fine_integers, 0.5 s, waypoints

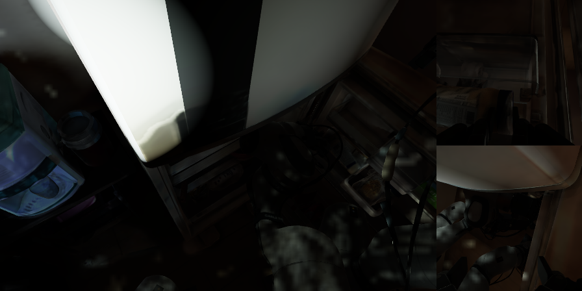R 276 -456 499, -14 64 -75, 42 -65 -63, 89. L 320 -392 177, 8 -81 -57, 98 17 -10, 27. Camera 16 62 906, 46 -16 -87, -33 -95 0
27630,-45607,49869,-23514,-5879,-303,8907,32035,-39227,17656,14485,18251,-8678,2684

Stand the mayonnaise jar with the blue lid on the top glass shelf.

27621,-45653,49830,-23530,-5879,-294,8920,31481,-37767,18856,13822,17398,-9124,20
